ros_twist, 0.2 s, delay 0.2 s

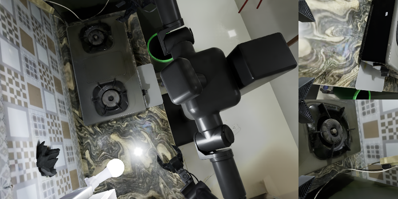R 220 -670 300, 76 -21 -62, -26 -96 1, 98. L 177 230 115, 24 -73 -64, -95 -31 0, 103. Camera 256 168 1394, -7 -21 -97, -96 30 0

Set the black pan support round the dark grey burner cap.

finished: true
